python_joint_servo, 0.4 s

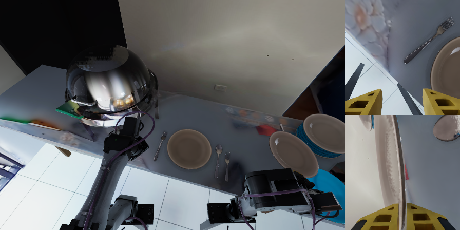R joints -91 79 30 6 -56 58, 136 -525 115, 83 -41 -38, -29 27 -92, 3. L joints -9 60 61 -67 0 -46, 225 193 191, 40 -6 -91, 53 -80 29, 36. Camera -115 68 850, 63 -3 -77, -2 -100 3
right.servo_j([-1.585, 1.373, 0.516, 0.097, -0.984, 1.014])
right.gripper.move(0.003)
left.servo_j([-0.162, 1.042, 1.061, -1.167, -0.005, -0.795])
left.gripper.move(0.036)

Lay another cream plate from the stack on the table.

right.servo_j([-1.807, 1.557, 0.622, -0.774, -1.230, -0.074])
right.gripper.move(0.000)
